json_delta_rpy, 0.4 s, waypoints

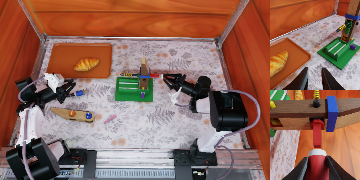R 358 -167 159, 52 85 -5, 4 4 100, 26. L 288 269 211, 65 -72 -25, -74 -67 0, 16. Camera -146 5 957, 48 -2 -88, 0 -100 3

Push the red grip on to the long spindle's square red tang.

{"right": {"position": {"x": 3.1, "y": -0.1, "z": -0.1}, "rotation": {"roll": 0.5, "pitch": 0.8, "yaw": -0.1}, "grip": 0.00}, "left": {"position": {"x": -0.1, "y": -0.1, "z": 0.3}}}
